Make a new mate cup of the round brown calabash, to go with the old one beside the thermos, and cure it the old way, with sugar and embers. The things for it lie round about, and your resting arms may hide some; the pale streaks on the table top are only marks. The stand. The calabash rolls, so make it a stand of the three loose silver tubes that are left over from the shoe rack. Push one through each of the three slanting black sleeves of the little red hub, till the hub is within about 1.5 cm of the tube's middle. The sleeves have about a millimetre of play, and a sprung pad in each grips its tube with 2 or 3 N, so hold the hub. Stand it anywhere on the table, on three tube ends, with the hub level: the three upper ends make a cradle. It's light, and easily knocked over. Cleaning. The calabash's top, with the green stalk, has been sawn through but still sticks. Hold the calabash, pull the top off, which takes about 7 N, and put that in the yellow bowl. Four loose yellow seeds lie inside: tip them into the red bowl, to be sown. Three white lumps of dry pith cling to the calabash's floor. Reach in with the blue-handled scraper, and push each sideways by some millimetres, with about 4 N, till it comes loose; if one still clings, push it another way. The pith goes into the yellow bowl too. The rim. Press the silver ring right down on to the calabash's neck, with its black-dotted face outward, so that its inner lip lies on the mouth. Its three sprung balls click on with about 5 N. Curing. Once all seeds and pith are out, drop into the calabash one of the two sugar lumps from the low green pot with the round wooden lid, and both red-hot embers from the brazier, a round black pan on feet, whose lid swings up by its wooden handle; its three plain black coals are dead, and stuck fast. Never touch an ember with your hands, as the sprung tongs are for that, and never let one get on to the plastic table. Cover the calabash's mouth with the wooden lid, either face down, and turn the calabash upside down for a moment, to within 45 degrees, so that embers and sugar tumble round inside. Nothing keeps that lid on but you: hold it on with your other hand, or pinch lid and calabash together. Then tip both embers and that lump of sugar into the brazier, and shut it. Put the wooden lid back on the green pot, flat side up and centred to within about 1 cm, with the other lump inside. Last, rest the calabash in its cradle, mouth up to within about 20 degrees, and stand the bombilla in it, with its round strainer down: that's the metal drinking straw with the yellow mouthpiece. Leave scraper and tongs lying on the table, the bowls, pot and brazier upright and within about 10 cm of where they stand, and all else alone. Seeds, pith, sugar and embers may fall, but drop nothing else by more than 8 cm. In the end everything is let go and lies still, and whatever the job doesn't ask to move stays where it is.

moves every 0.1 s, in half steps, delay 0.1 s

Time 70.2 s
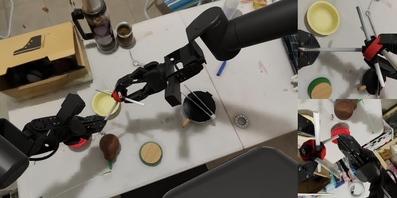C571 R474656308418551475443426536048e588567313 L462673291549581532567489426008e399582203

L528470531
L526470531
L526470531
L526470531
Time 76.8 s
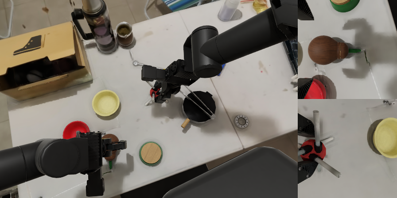C571 R506702326465594500501500600048e579573314 L461694272499599517400500494109e405574231

hold
hold
hold
R500500500500502500518 L498530506
R500500500500502500518 L497560512500502500500
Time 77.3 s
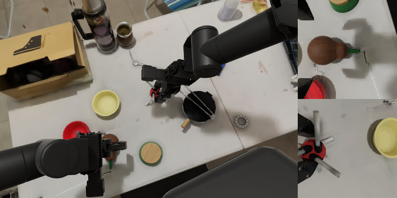C571 R506702326465594500501500600048e579573314 L461695272499599517400500494109e406575232

R501498498500500500515 L496554507
R501498498500500500507 L497550503
L497554510
L496548505
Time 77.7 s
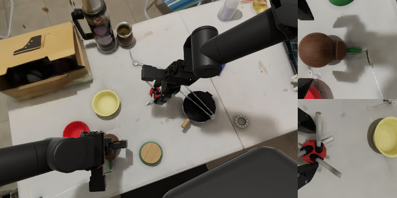C571 R506702327465594501501500600064e579573314 L460705275499599517400500495109e408580237

L497536503
R509472496 L499524502
R521444500 L499514502
R524426505 L499510502
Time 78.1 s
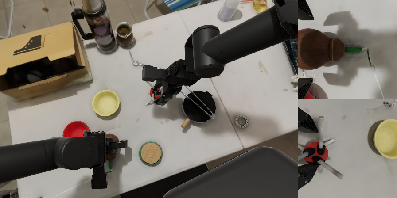C571 R507699326465594500501500600064e581571313 L460711275499599516400500495109e410583240

R526426505 L499506502500502500460
R526426503 L500504500500502500460
R526426505 L500502500500500500460
R513454504 L499502502500500500460
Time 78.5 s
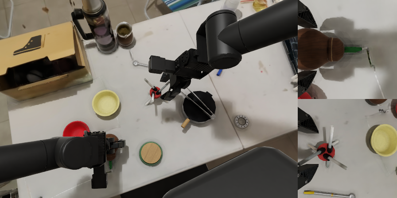C571 R513685326465594500501500600064e589561311 L460712275499599516400500496083e410584241

R503482503 L499502502500500500460
L499502502500500500460
L500502500500500500460
hold
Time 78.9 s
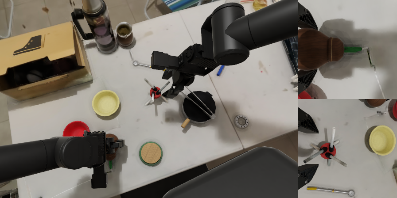C571 R514681326465594500501500600064e591557310 L460712275500599517400500496080e410583240

hold
L500478500
L500458500
L499452504
L498470506
L499476504
